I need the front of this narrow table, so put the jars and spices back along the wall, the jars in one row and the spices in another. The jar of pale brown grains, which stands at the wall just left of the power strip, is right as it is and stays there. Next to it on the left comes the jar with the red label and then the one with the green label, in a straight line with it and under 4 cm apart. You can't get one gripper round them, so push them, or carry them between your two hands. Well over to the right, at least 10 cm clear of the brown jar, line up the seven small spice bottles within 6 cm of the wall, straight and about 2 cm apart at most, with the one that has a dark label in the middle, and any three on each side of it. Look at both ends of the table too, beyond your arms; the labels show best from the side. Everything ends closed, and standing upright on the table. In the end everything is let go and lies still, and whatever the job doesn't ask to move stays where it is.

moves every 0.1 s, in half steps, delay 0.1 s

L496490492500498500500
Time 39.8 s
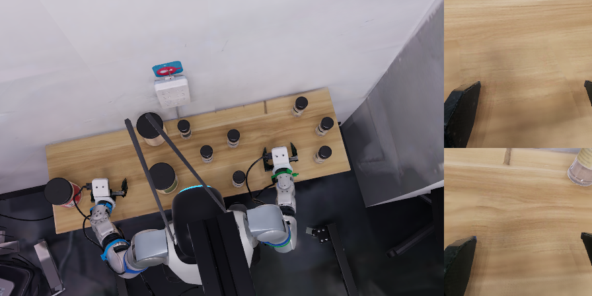C576 R537864344492548587598486516080e534816266 L398866315503558581600492503080e424813248

L493478484502494501500
L479474460502488501500
L466476444503486503500
L464480443503486503500
L458482443503486505495
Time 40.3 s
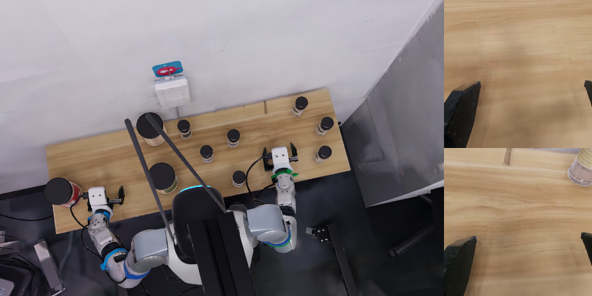C576 R537864344492548587598486516080e534816266 L395863305496559581599493510080e425811242

L454484439503484505495
L450488434503484505500
L462492449503486503500
L452492454503486503500
L441490452500486503500
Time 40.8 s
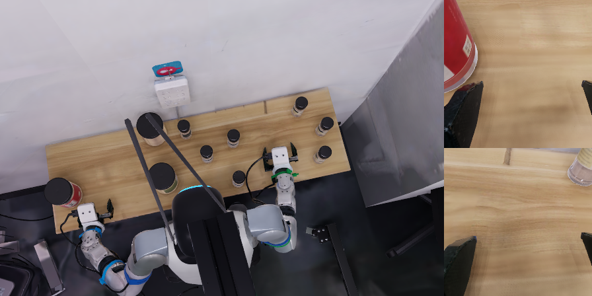C576 R537864344492548587598486516080e534816266 L385861294486556581598496520076e425809237

L432492445500484503500
L452492464500488503500
L455494479502488501500
L454492491500490503500
L448494488499488502500
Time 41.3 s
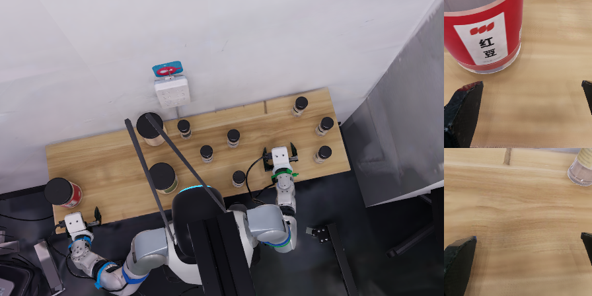C576 R537864344492548587598486516080e534816266 L376860289479556580596497527076e422808239

L458494489499490502500
L467498486499492502500
L475496493500494500500
L477498497499494502500
L479496501
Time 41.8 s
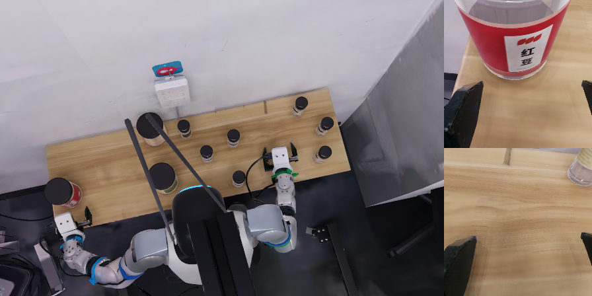C576 R537864344492548587598486516080e534816266 L370859289475556579595498531076e419808244

L479498501499494502500
L479498501
L480498499
L485498496
L491498492
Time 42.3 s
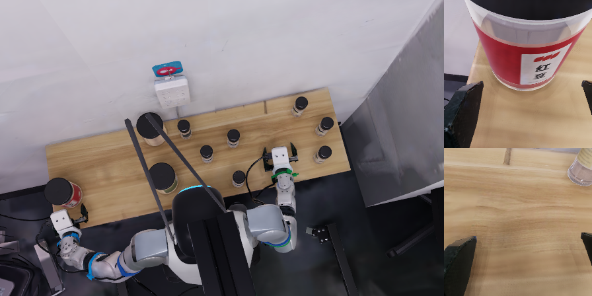C576 R537864344492548587598486516080e534816266 L367859290474556579594498533076e417808246

L494498495
L494496495
L494496495
L494496495
L497496497
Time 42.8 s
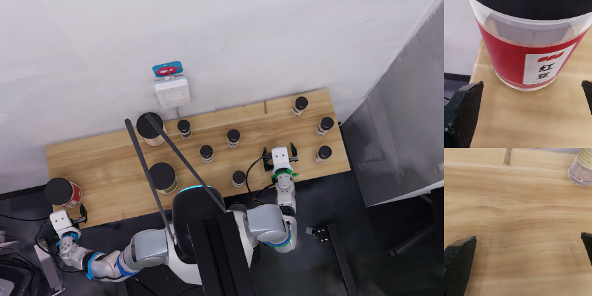C576 R537864344492548587598486516080e534816266 L366859290473556579594498533076e417807247

L498500496
hold
hold
hold
hold
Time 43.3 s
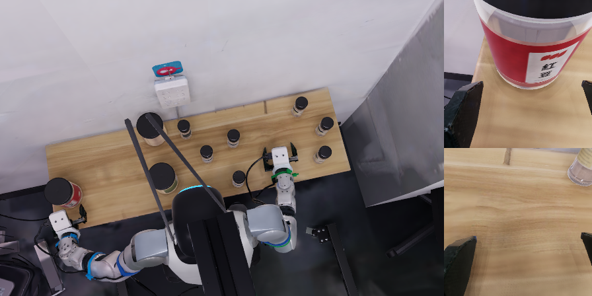C576 R537864344492548587598486516080e534816266 L366859290473556578594498533075e416807248

L496500512
L492500522
L490502531500498500495
L490504535497500500495
L502504542497506500500
L516504547496512499500
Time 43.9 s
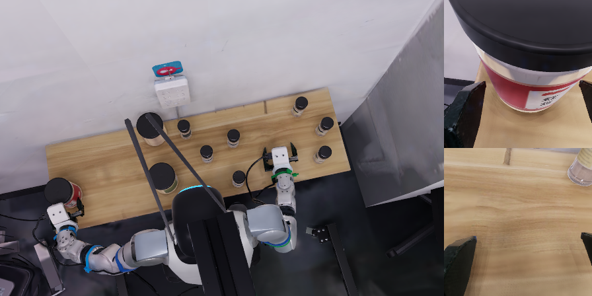C576 R537864344492548587598486516080e534816266 L364858297473555579594498534071e415807252

L534504556496518499500
L546502568498524499500
L555502575501524498500
L558504575501524498500
L560502572498522499500
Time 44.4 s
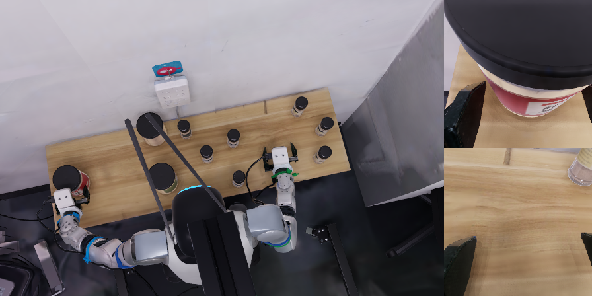C576 R537864344492548587598486516080e534816266 L371858309483556581598499521071e415808256

L561502570498522499500
L564502570500520500500
L564502570501520498500
L566500568501518498500
L565500566501516498500
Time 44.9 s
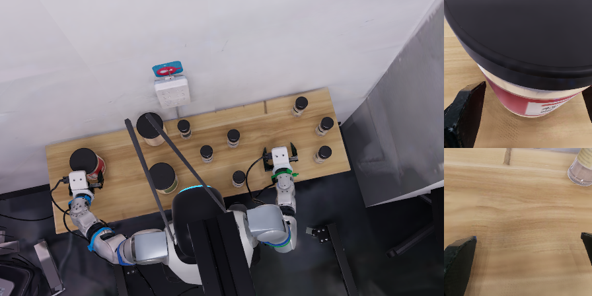C576 R537864344492548587598486516080e534816266 L382859323494557582600499508071e417810259

L567500567500516500500
L570500567500516500500
L568498565500514500500
L563498559501512498500
L549496547503510500500
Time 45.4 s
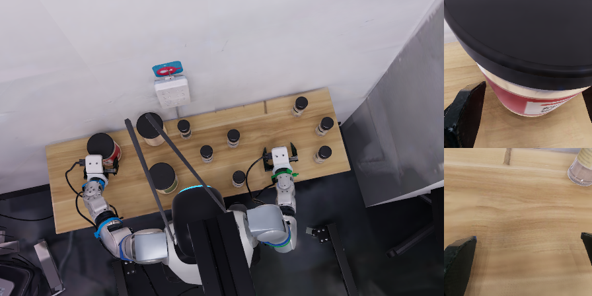C576 R537864344492548587598486516080e534816266 L395859335501557582600499499071e420812264

L543496540503508500500
L541496536503508500500
L541494536503506500500
L538494533503506500500
L532492531503506500500
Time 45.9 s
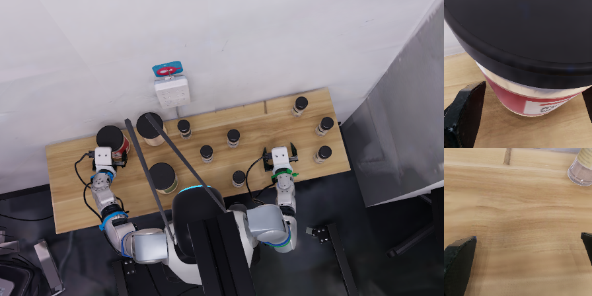C576 R537864344492548587598486516080e534816266 L400859340503557582600499497071e421813267

L527492527503506500500
L527494524503506500500
L527494524503506500500
L528494525503506500500
L527494524
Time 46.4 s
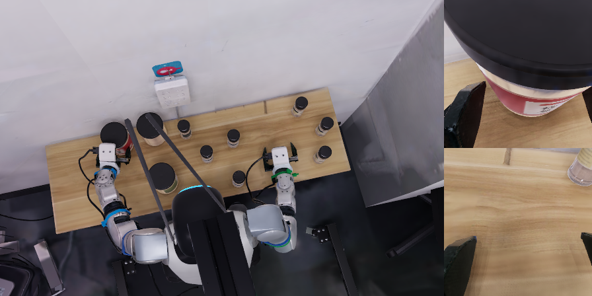C576 R537864344492548587598486516080e534816266 L403859342504557582600499495071e422813269

L522494520
L519494515
L517494514
L517494514
L517494514
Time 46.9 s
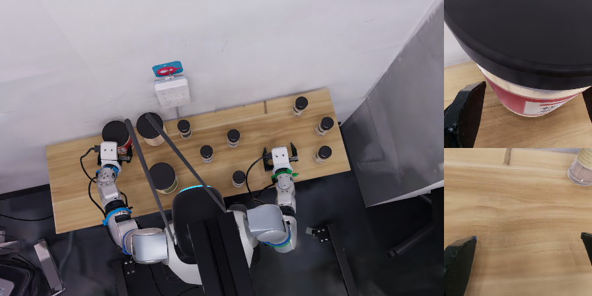C576 R537864344492548587598486516080e534816266 L404859343505557582600499495071e423813270

L514494511
L508494509
L505494507
L502496504
L500496503
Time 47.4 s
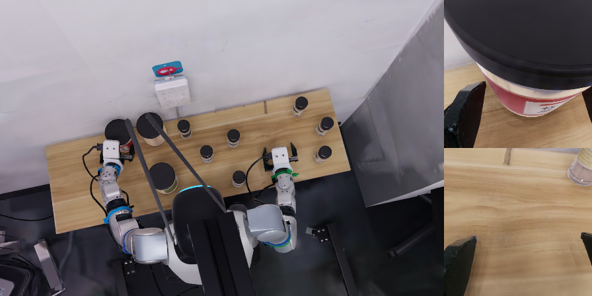C576 R537864344492548587598486516080e534816266 L406859344506557582600499493071e423813270

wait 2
L500498500500500500508
L500498497500500500508
L498500480500500500505
L495504462
L498504436498496499500
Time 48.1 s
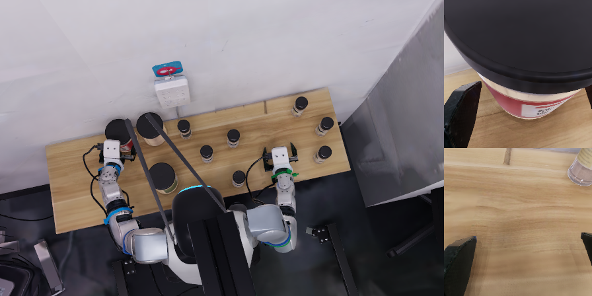C576 R537864344492548587598486516080e534816266 L406859342507556583600499492078e423814266

L501498426498494499500
L501494432500492500500
L507492434502492501500
L512496428500492500500
L516498420500492500500
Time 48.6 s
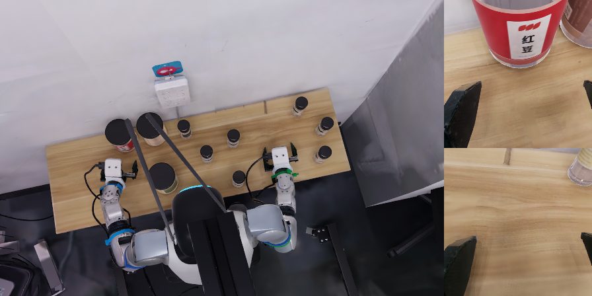C576 R537864344492548587598486516080e534816266 L409859324504557582600499496078e426814250

L508496445500492500500
L513496446501492498496
L517500434500492500500
L524502419500492500500
L515500440499494502500
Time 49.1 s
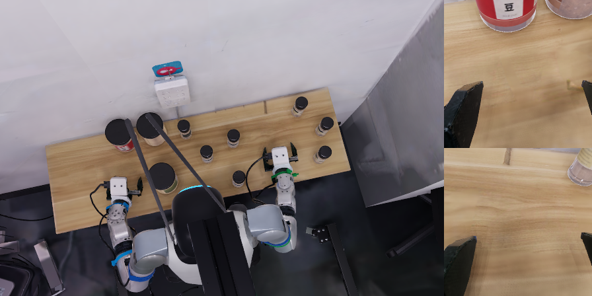C576 R537864344492548587598486516080e534816266 L414858312501556583600498500075e432813238

L524498448500494503500
L536504439499492502500
L549508427497492500500
L535504451
L545502464497496500500
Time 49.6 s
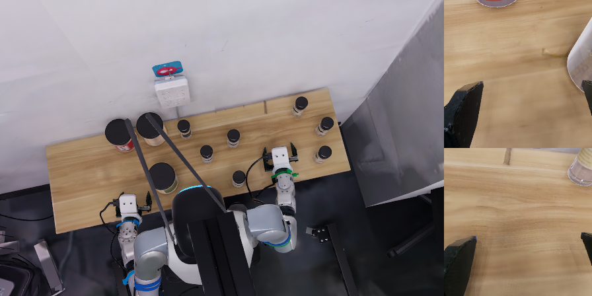C576 R537864344492548587598486516080e534816266 L421857302497554584600498504075e440809228

L560506464496494502500
L568510457494494501500
L564508478494496501500
L558506492
L551508497496496499500
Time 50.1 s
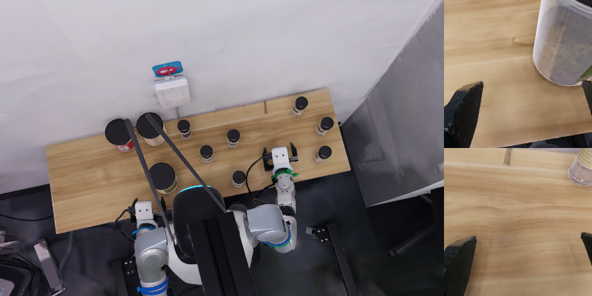C576 R537864344492548587598486516080e534816266 L433857300494553585600499507075e448806225

L543512491493496499500
L533512488493498499500
L526512490491498498500
L522512492493498497500
L521512494493498497500
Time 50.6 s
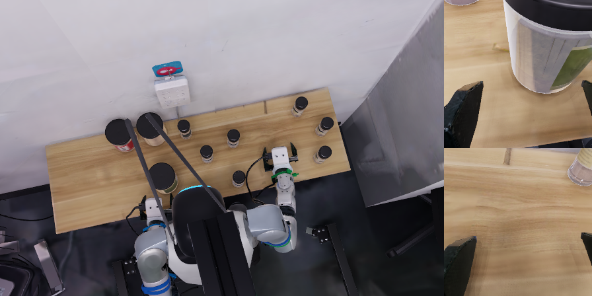C576 R537864344492548587598486516080e534816266 L439857301492553584600500509075e452807226

L521510496494498498500
L520510498494498498500
Re500500500 L515510494494498498500e501498498
L516510493494498498500
L515510491494500498500
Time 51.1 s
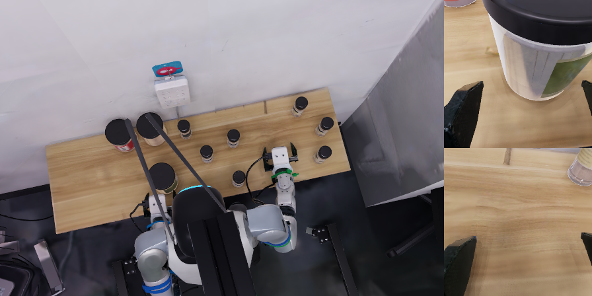C576 R537864344492548587598486516080e534816266 L441857303491553584599501510075e453808227

L512510489493500497500
L511510486493500497500
L510510485495498496500
L510510485
L508510483494500498500
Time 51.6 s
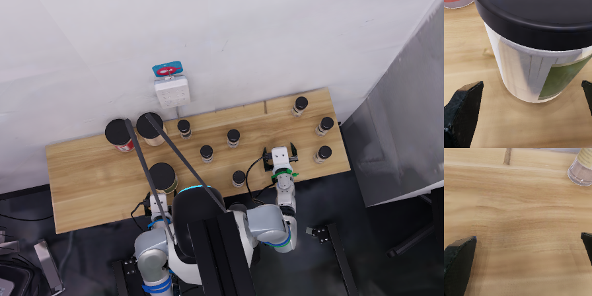C576 R537864344492548587598486516080e534816266 L441857303491554584599500510075e452808227

L507510485494500498500
L505508491
hold
hold
hold
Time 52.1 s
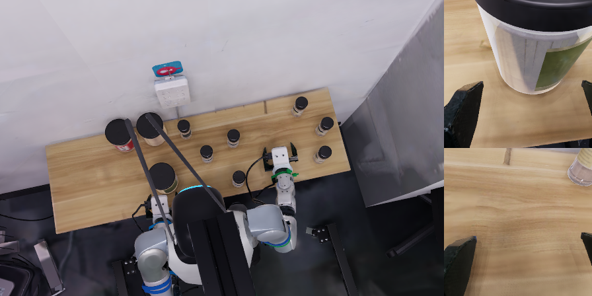C576 R537864344492548587598486516080e534816266 L442858302492555583599500510075e453808227

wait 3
L500500510
L498500522
Re500500500 L498500519e491512511
L497498526
Re500500500 L499498520e486510511
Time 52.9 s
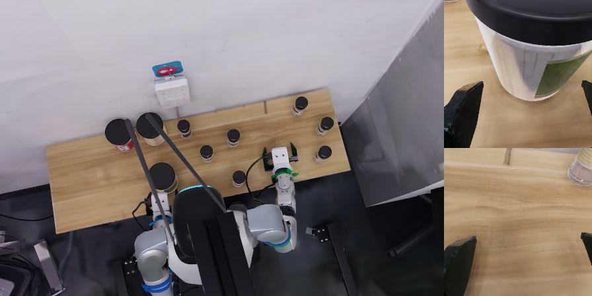C576 R537864344492548587598486516080e534816266 L442859305491556582599500511075e452810229

L497498529
L489496530501494498500
Re500500500 L488498521498494499500e492512517
L482498519500490500500
Re500500500 L486496514500492500500e491508511
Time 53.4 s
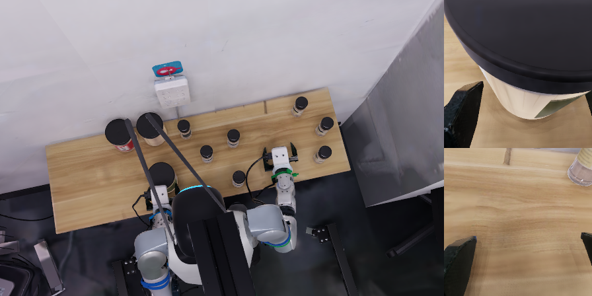C576 R537864344492548587598486516080e534816266 L441859309490556582599499513075e450812232

L472496519502484501500
Re500500500 L479496514502488501500e491508511
L468496518500482503500
Re500500500 L479496514500488500500e490508512
L465498518500484500500
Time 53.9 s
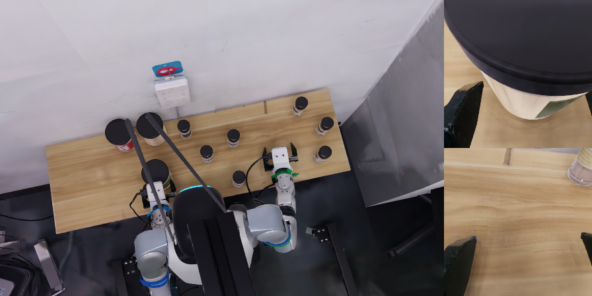C576 R537864344492548587598486516080e534816266 L437858312481556580597499523075e449814235

L452496521500480500500
L434498524502472501500
L427500521500470500500
L421500518499472502500
L415500516499474502500
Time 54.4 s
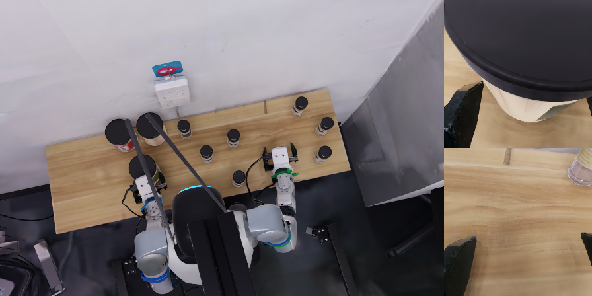C576 R537864344492548587598486516080e534816266 L425858317468556576592499539075e448817241

L415500513499478502500
L413500512500480500500
L412498514500486500500
L413498515500488500500
L414498518500492500500
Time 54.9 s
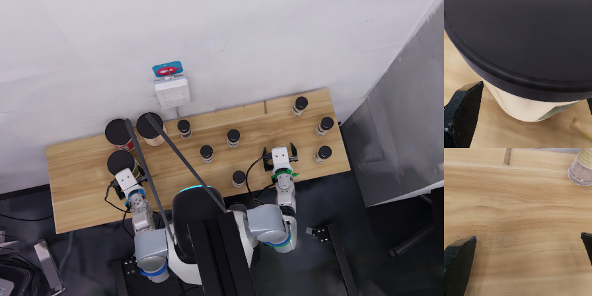C576 R537864344492548587598486516080e534816266 L407858321459556572586499550075e441819249

L416498522
L418498529500498500495
L421498534500502500495
L430498541500506500500
L440498542500506500506
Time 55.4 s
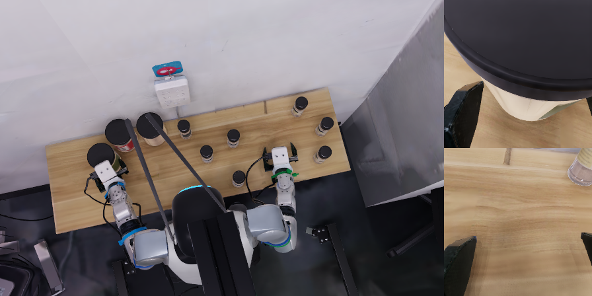C576 R537864344492548587598486516080e534816266 L392859328461557572588500548075e432818258

L456498532
L465496528500504500500
L469494529502506501500
L472494529
L477494525502504501500
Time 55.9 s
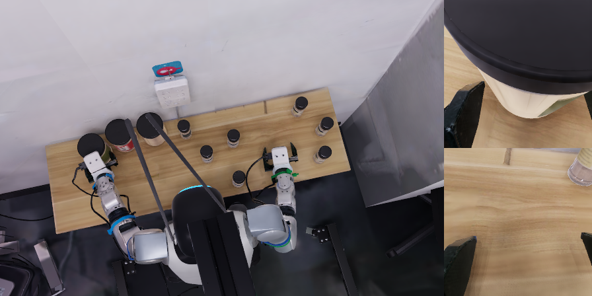C576 R537864344492548587598486516080e534816266 L386859334464557574590499544073e426816265

L481494521
L483492517
L484488520502502501500
L480480525503504503500
L480480528505504504500
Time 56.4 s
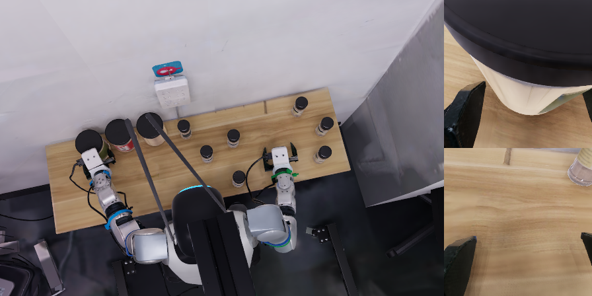C576 R537864344492548587598486516080e534816266 L385861336467559574591499542072e424814269

L483480525505502504500
L485480519505500504500
L487480516
L489478514506500502500
L487478516506500502500
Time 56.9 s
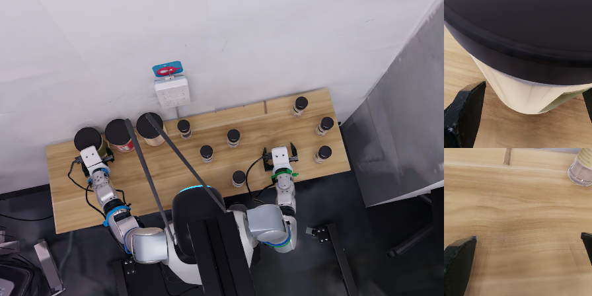C576 R537864344492548587598486516080e534816266 L384862337468559574591499541072e423813271

L487476516507500503500
L488480511505500504500
L491484508
L495490506
L496494505
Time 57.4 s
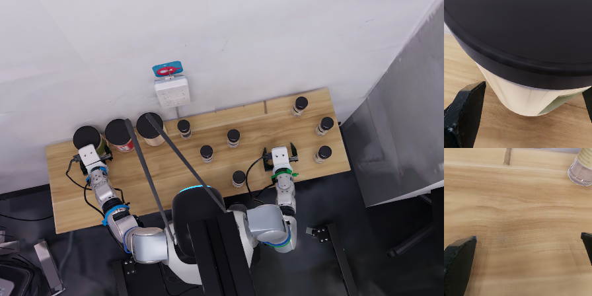C576 R537864344492548587598486516080e534816266 L383859339467557575591499540072e423813272

L497496503
hold
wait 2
R503486503499504502500 L501498498500500500514
R505472507495510503500 L503498497500500500508
R517452524492518507493 L506498487500500500505
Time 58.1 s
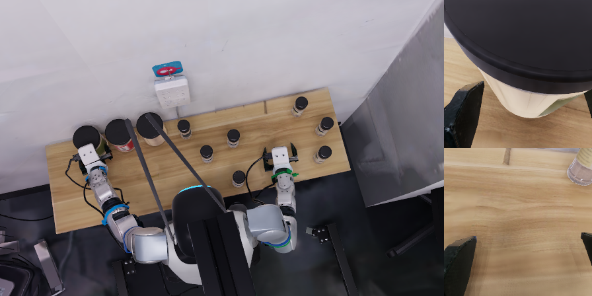C576 R537863344494549587598487515080e534816266 L383857340467555576592499540078e423813271

R528440538491524508493 L510508472
R531448535491522508500 L513510472
R531446538491522508491 L519502474
R536444542490524510492 L521496468
R534444540490524510495 L520494465
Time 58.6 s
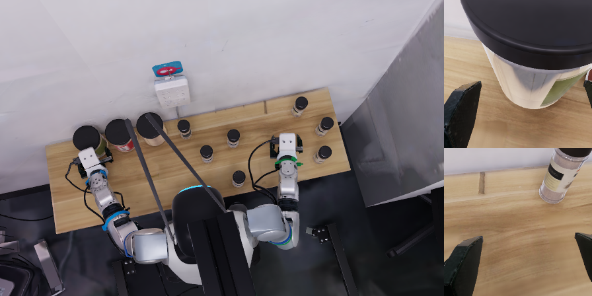C576 R544850354506556583600494497066e536816272 L384856334466556576592501540079e424814264

R539440541488528511500 L523464462
R545432546487534513500 L526438455499498494500
R535446536491526511500 L528430456
R524472514492516507500 L520440465
R516488503495510503500 L514458470
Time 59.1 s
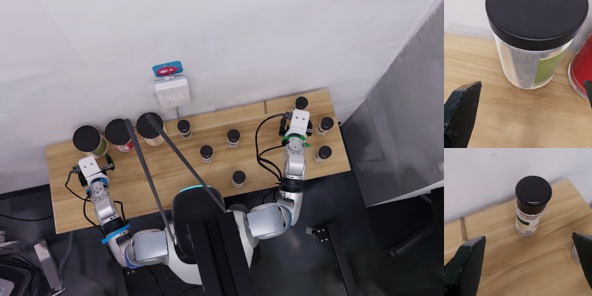C576 R550840361516562577598500480065e536815284 L388843327467555577592500540079e424815255

R511486509499508502500 L511472470
R508486509 L510480472
R505488509 L506488477
R504490508 L505494478
R502492507 L505498478495498496500
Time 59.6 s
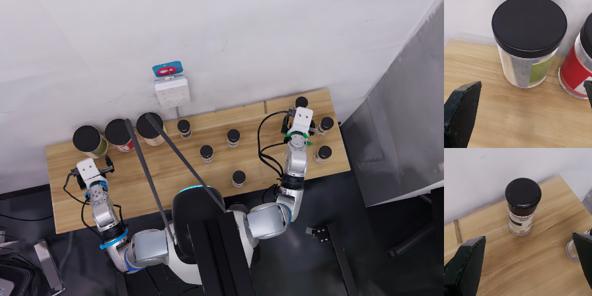C576 R551838362518563576597500477065e536815286 L389837324467554577592499540079e424814252

R502492507 L505498478495498496500
R502492507 L505498478495498496500
R501492506 L505498478494498498500
R500494503 L504500480494498498500
R500496503 L501506483495498496500
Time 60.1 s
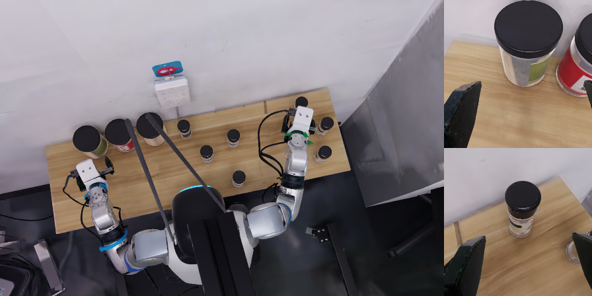C576 R552838362518563576597500477065e536814287 L390834323467554577592499540079e424814251

R500496503 L500512484495498496500
L501514486495498496500
L501514486494498498500
L500514487494498498500
L502510491
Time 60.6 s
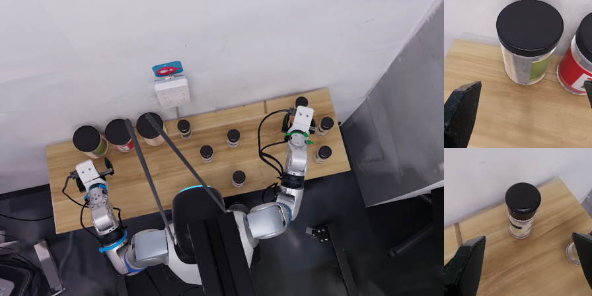C576 R552838363518562576597500477065e536814287 L390834322466556576591500541079e424814251

L502506494
L501504496
hold
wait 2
R503508513
R504516524
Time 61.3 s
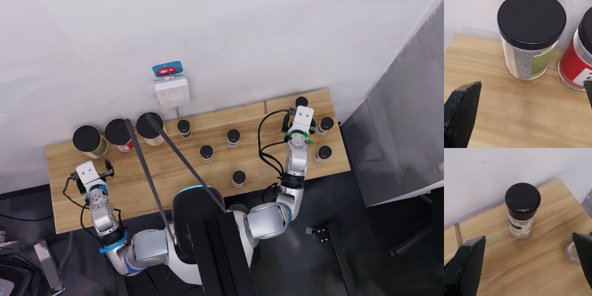C576 R552838364518562576597501477065e536814289 L390835321466557575591499541079e424814250

R508532545
R510546557
R510540544
R509540536496500499495
R509536536497500500495
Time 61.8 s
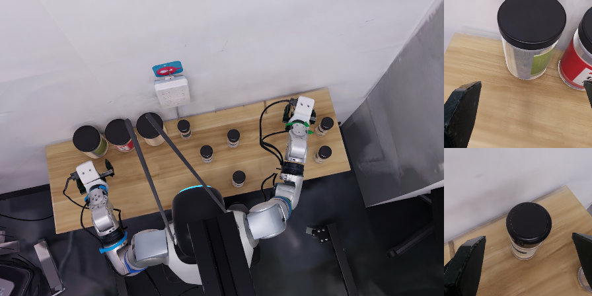C576 R554844373517562576597502477063e535811296 L390835321466557575591499541079e424814250

R507526529
R506526521498500499493
R504522521498498499493
R504516521500498497494
R501514514
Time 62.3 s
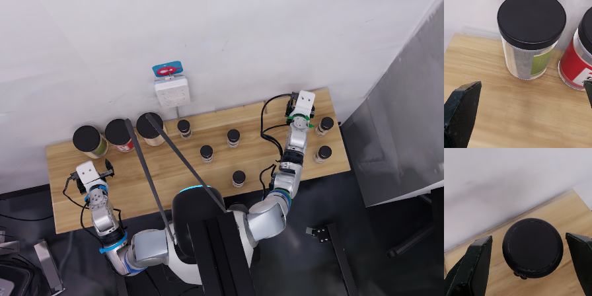C576 R555849379518563576597502476054e535808302 L390835321466557575591499541079e424814250

R499508507498498499460
R499502504498498499460
R497500503501498498461
R497498503501498498461
R497498503501498498461
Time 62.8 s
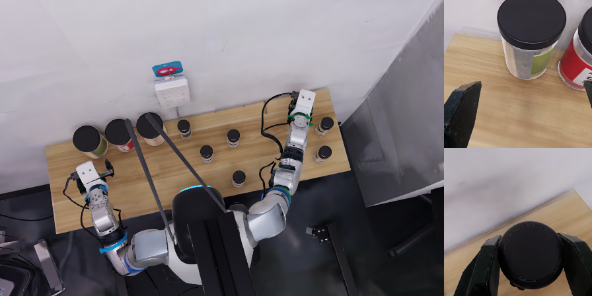C576 R556850380518563576597502476040e535806304 L390835321466557575591499541079e424814250

R496478502
R497456503
R497458503
R499472504
R500490503
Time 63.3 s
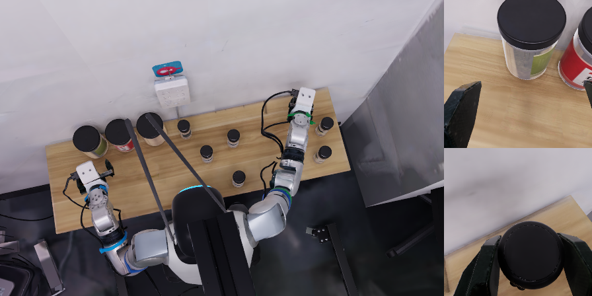C576 R555845380517563575597500478040e535807303 L390835321466557575591499541079e424814250

R503494503
R503494503
R503494503
R502494504
R500494503
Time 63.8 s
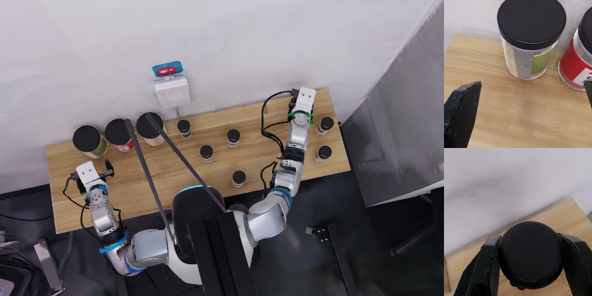C576 R555845380517563576597500477040e535807303 L390835321466557575591499541079e424814250

R500496503
R500496503
hold
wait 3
R497506507
R494514511500496500490
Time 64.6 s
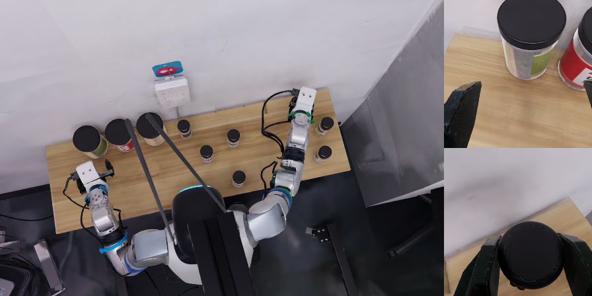C576 R555845380518563576597501477040e535806303 L390835321466557575591499541079e424814250

R496520512
R495520509
R498520506
R499520502
R500520500
